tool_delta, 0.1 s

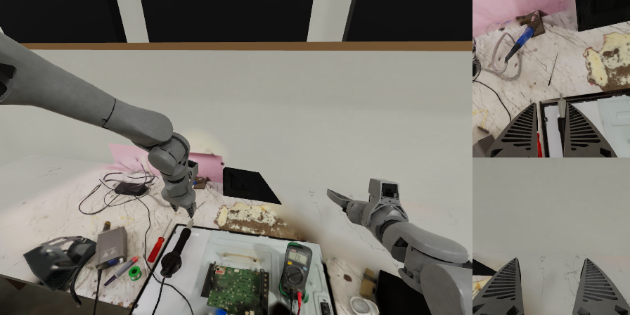R 376 423 486, 19 38 91, 98 0 -20, 119. L -193 529 515, -11 93 34, 93 22 -29, 54. Base. Camera 627, 0 50 87, 100 0 0

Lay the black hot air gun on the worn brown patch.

R500500500500500500499 L459505497498500494502 B500500500
